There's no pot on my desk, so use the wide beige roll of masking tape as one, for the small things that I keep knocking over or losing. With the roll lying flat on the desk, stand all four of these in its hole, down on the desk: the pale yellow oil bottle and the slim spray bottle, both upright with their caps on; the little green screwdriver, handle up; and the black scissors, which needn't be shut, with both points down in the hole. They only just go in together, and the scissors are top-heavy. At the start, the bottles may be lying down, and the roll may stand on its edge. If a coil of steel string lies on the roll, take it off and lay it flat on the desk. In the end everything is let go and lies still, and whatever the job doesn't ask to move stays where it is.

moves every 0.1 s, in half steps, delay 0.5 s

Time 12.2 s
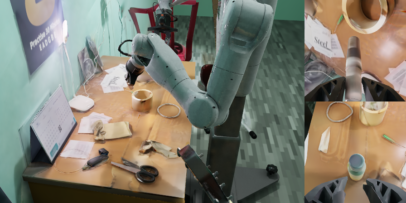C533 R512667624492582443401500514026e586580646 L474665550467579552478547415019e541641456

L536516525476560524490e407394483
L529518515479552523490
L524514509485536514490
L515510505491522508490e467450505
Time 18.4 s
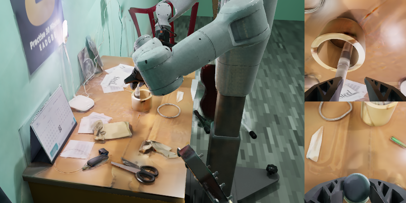C533 R511683611493582443401501514028e580582646 L484680549478586545426515435026e510604442

R453440398499464504490 L507510414518430474500
R451436392499462504490 L509508415520430475500e573500444
R450436389499462502490 L514510417522432475500e577492446
R450436389499462502490 L514510417524432476500
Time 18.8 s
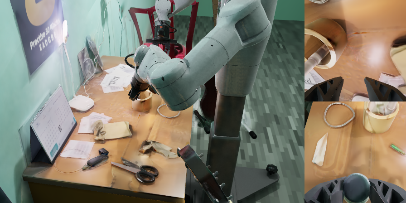C533 R510674607496583444400501509028e579581646 L482682532472586543473536411026e521606429

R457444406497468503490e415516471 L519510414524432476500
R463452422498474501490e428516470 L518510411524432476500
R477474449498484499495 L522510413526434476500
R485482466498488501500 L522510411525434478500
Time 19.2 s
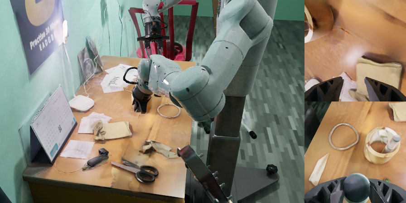C533 R501662586511583445401501483028e565583643 L483683515466585541528550418026e534604418

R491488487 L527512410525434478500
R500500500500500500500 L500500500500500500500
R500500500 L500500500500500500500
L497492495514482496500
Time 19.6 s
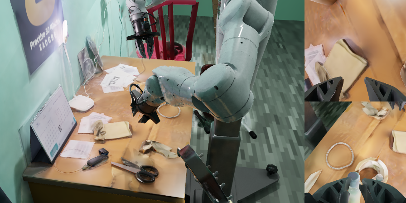C533 R495654569521582447407501464016e551584639 L486685498461583540571554455026e546597409

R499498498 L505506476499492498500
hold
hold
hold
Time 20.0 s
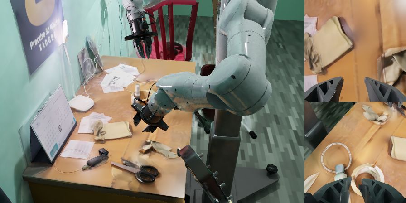C533 R494653568522582447407501463015e548584637 L488685492459582540582552478026e551591406

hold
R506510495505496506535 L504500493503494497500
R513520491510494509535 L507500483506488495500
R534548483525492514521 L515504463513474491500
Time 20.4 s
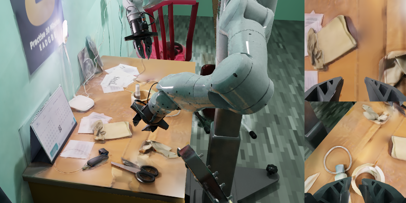C533 R494653568522582447407501463015e548584637 L489686488458583538584551481026e552590406

R547570476535490521500 L526506447519460487500
R569590464545482526500 L537512425520448483500
R579604459554478529500 L543512417525442480500
R580596455548478521500 L548514410529438479500
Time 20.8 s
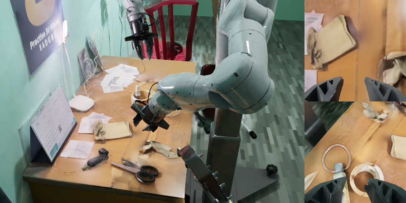C533 R495655567520584450408498461046e548585637 L489686487458582538585550485026e553588405

R573584457542480514500 L546514407529438479500
R550558473529486509500 L547516405530438478500
R539538480516488503500e468532461 L545514405531438480500
R516518494508496502500e490522485 L540514416525448485500
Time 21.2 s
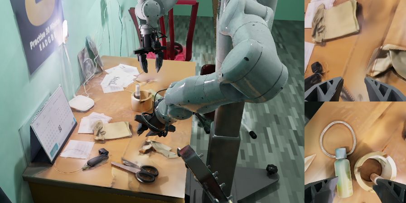C533 R504673563502599484412494453049e544587634 L495687474453581536588539526026e558579404

R514508496 L536514429521456485500e496474505
R504502501 L524508453515470490500e493482504
L518506468508484494500
L506502485503494497500
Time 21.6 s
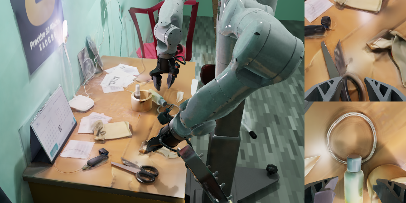C533 R513685557493600506418498443049e533591625 L503688457449579534569514571026e561568404

L505502491
hold
hold
hold
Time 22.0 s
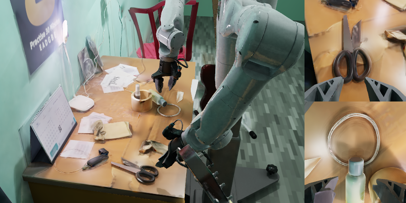C533 R514686556494600506418498443049e532593623 L508690447447578532551500586026e562564405

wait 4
R500512500
R498524501
R497552503
R496572505
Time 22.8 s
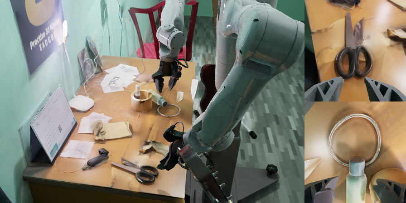C533 R514686557494600506418499443049e532594623 L509690446447579531551500586026e562564405

R500574506
R500566506
R499546504
R501532502e510528495
R498516499e509520498
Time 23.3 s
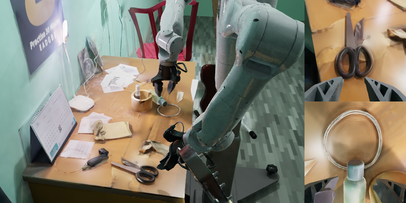C533 R513695557494600506418498443049e532598622 L509690446447579531551500586026e562564405

R502506499
hold
hold
hold
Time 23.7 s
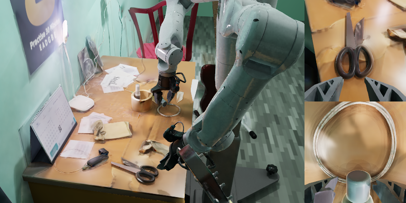C533 R513705558494600507418499443049e533603621 L509690446447579531551500586026e562564405

R500500500500502500466
R500500500500502500466
R500500500500500500479
R500500500500500500488
R500500500500500500488
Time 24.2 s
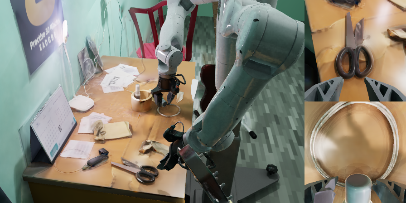C533 R513706558494600506418499443049e534605620 L509690446447579531551500586026e562564405

R500500500500500500488
hold
hold
R501486502
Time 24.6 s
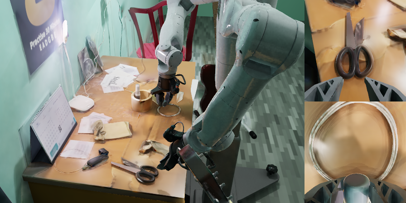C533 R513706558494600506418499443028e534605621 L509690446447579531551500586026e562564405

R503474503
R502446509497504503490
R500422515493508508490
R486410531481524522490
R481410544470538531490
R479412550461546532490e661470590
R481414542457546533490e670464567
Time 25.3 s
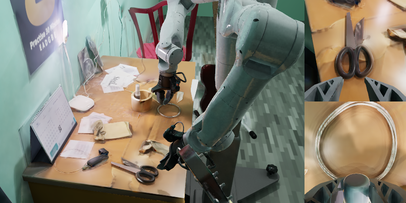C533 R514701559495600506417499444028e538602625 L509690446447579531551500586026e562564405

R481422536452548529490
R481430528449546524490
R477436522449542523490
R475440513446540521490
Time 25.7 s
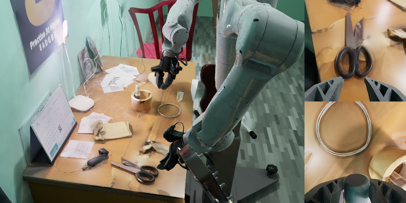C533 R510682566475596489409473468028e556593638 L509690446447579531551500586026e562564405

R474446505442536518490
R475454499439532515490
R474462490436528512490
R474468482435526510490
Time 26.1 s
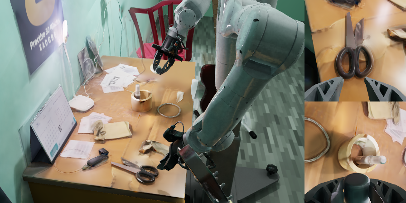C533 R505666570449580467414451514028e582584645 L509690446447579531551500586026e562564405

R470474468433520507490
R471482456433514507490
R474492453442508506490
R479500450449504504490
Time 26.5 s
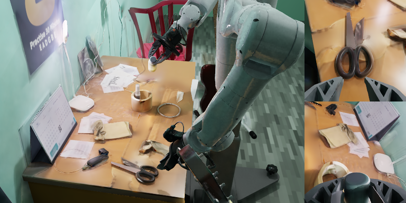C533 R498655568431552450428458556028e590579645 L509690446447579531551500586026e562564405

R484500464466502502490
R493504475479500500490e486538492
R497502489491500502490e499522496
R501504496
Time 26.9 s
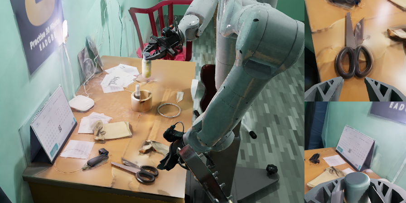C533 R492649561422520441438487577028e584585645 L509690446447579531551500586026e562564405

hold
R498496499
R499496498
hold
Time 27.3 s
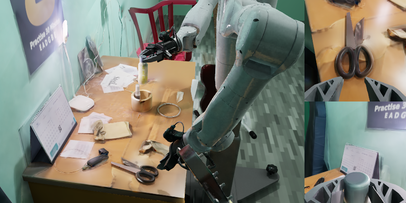C533 R490649555421508439439500579028e578593644 L509690446447579531551500586026e562564405

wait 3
R502514501
R501528502
R501554502
R502568501
R504576501
R502574501
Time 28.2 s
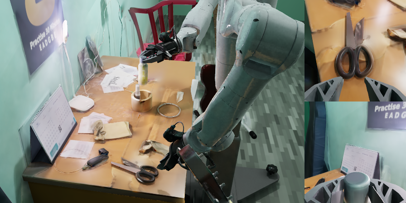C533 R490649555421507439439499579028e578595644 L509690446447579531551500586026e562564405

R503572503
R507568506
R508566509e503540482
R508562507e508540481
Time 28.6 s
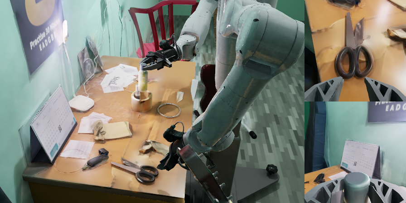C533 R490661555421507439439499579028e575601642 L509690446447579531551500586026e562564405

R507546506
R506532502
R502514501
R500506500
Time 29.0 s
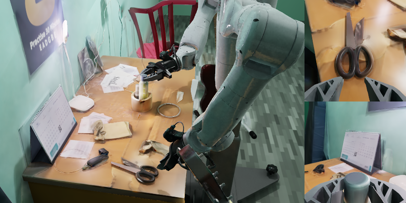C533 R490674556421507439439499579028e572608638 L509690446447579531551500586026e562564405

hold
hold
hold
R502500501498500499514
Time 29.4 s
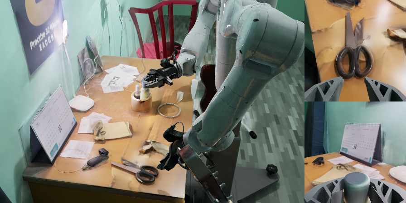C533 R491681557421508439439500579028e573613636 L509690446447579531551500586026e562564405

R500500500498500499510
R500502500500500500506
hold
hold
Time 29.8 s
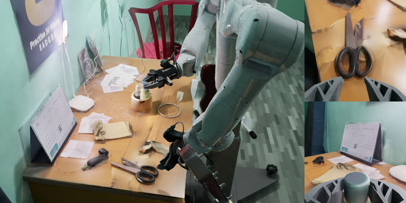C533 R491681557421508439439500579028e573613636 L509690446447579531551500586026e562564405

hold
hold
hold
R510500507
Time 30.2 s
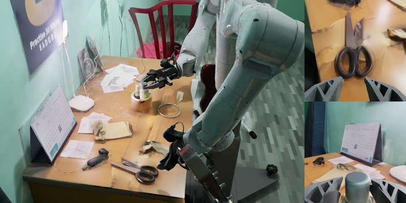C533 R491681557421507439439500579037e573613636 L509690446447579531551500586026e562564405

R521498515
R538498528
R548498535501500498500
R545504532500504485500
R535506521499508475500
R530504513497512460500
R528508512496516449500e532446520
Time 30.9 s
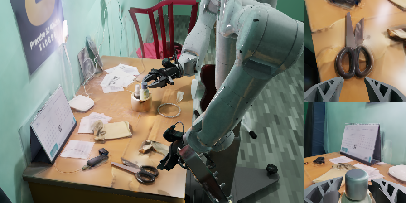C533 R495680560421507439439500579037e575611637 L509690446447579531551500586026e562564405

R514502515496524444500e528448517
R507504519495530440500
R497502518496534443500
R482498520499536446500
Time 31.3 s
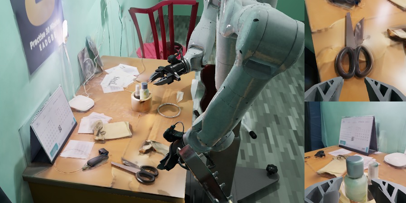C533 R502683566420523445446512583037e580604641 L509690446447579531551500586026e562564405

R472496519501540448500
R460494522504542453500
R449496516505546456500
R440496520506548458500
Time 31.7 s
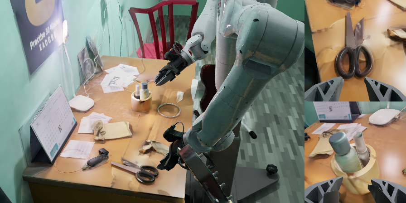C533 R505687571428557462477532592037e582596644 L509690446447579531551500586026e562564405

R427496520509550463500
R419498526515552465500e409578442
R420498518512546472500e411566436
R425500513510540480500
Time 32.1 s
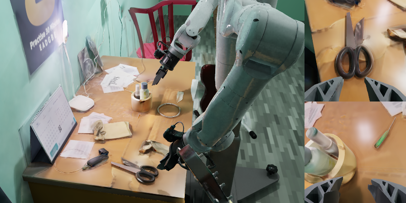C533 R501690577449585486522529593037e575600642 L509690446447579531551500586026e562564405

R446500513508526486500
R461496505504516493500
R480496504503508497500
R492496500e487488500
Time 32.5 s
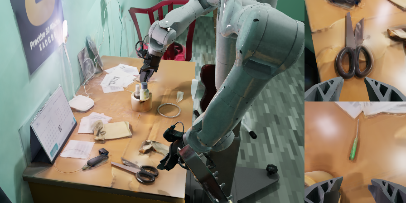C533 R489691582474596509560509579037e560611633 L509690446447579531551500586026e562564405

R498498501e493486504
R495498503
R496498501
hold
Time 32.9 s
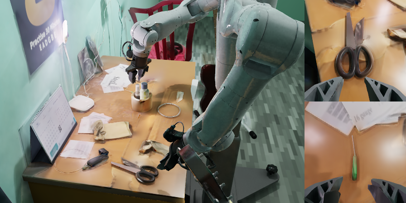C533 R481691584483597517571500570037e550616626 L509690446447579531551500586026e562564405

hold
hold
hold
hold
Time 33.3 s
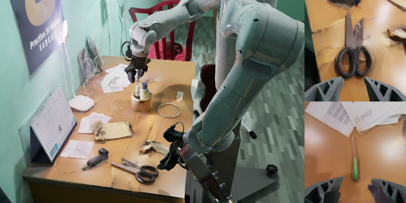C533 R481691584483597517571500570037e549615626 L509690446447579531551500586026e562564405

hold
R501510498500498500487
R499520498500498500487
R502546494500498500493
R505566491
R511568493e492512485
R509558497e491508489
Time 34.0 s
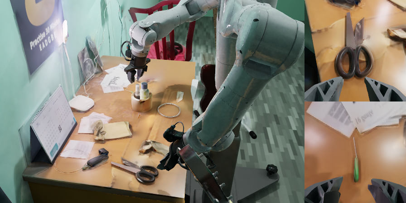C533 R480691584482597517571501571032e549615626 L509690446447579531551500586026e562564405

R504538501
R502526499
R505514497
R505506497
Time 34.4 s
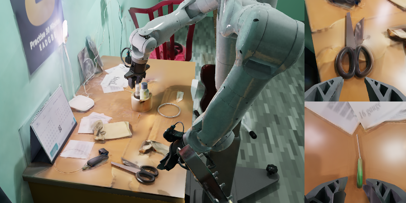C533 R480702583482597516570501571025e548617624 L509690446447579531551500586026e562564405

hold
hold
hold
hold
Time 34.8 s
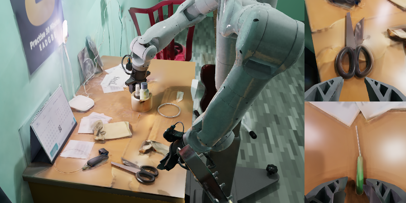C533 R481708583482597516570501571025e547618622 L509690446447579531551500586026e562564405

R502502499500500500475
R500500500500500500475
R500500500500500500489
R500500500500500500492
R500500500500500500492
R500500500500500500492
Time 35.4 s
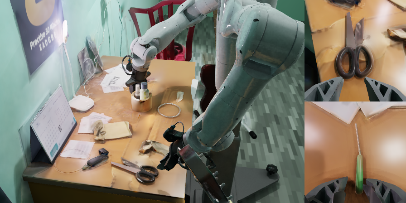C533 R481708583482597517570501571012e547619622 L509690446447579531551500586026e562564405

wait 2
R499486502
R499474504
R496450505494508505492
R496434505486514511492
R500428500473526521492
R507432492463538527492
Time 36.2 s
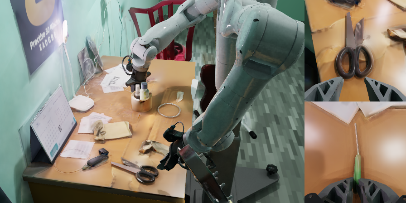C533 R482708583483597516570500571009e548618623 L509690446447579531551500586026e562564405

R518438489455542524492
R520438487449544524492
R521446492446546521492
R523454492445544517492
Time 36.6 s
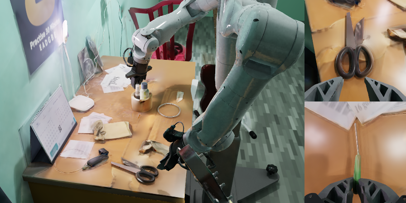C533 R481696582476597507577514562009e554614629 L509690446447579531551500586026e562564405

R525462493442540512492
R525466493441538508492
R527474493439534503492e632568458
R529476488429536502492e661626402
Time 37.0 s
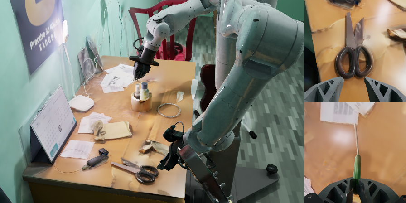C533 R483682578457588482586546522008e570608638 L509690446447579531551500586026e562564405

R533482495418540496492e666652347
R533490510417540492492e641648300
R527498508422532489493e575628274
R513494498424524490493
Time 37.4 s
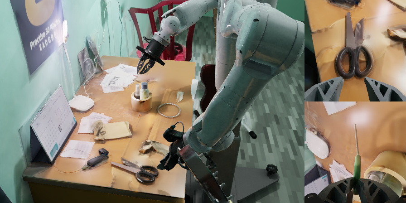C533 R486673573444573460582554481008e590609635 L509690446447579531551500586026e562564405

R503496497433520493493
R501498496443514494493e446544346
R499500498462510495493e452524400
R493498502478508498493
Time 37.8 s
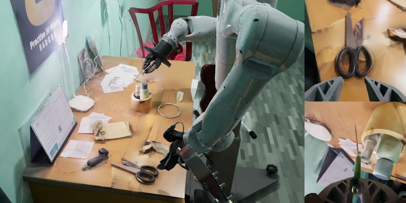C533 R492670570437547438577527442008e609633606 L509690446447579531551500586026e562564405

R497498503490502499493
Re490502491
hold
hold
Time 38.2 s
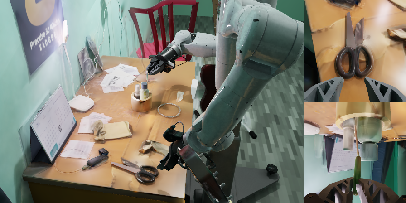C533 R494670568433524430571496430008e606645576 L509690446447579531551500586026e562564405

hold
hold
R488500492502500501493
R477500485504500499493
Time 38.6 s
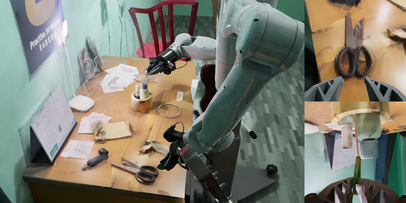C533 R494670568432521430571492430008e603646571 L509690446447579531551500586026e562564405

R475508480504500501493
R477518481504500501493e474506476
R485534487e473504477
R490538497
R496548505
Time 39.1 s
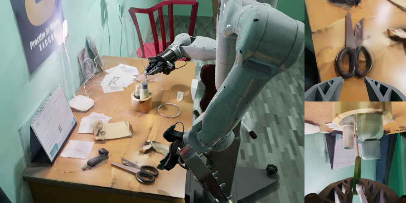C533 R492670567432523430570493429008e602646570 L509690446447579531551500586026e562564405

R496550505
R496546507
R498544508
R498534506e481504494
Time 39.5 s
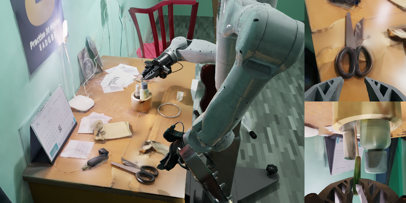C533 R489676564432523430571495430008e598647568 L509690446447579531551500586026e562564405

R499526504e482502490
R496510501
hold
hold
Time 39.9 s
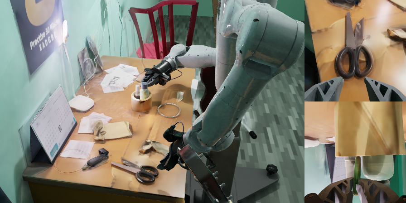C533 R489686565432523430571495430008e595648569 L509690446447579531551500586026e562564405

hold
hold
R500500500500500500514 L492512506
R500500500500500500508 L484524512
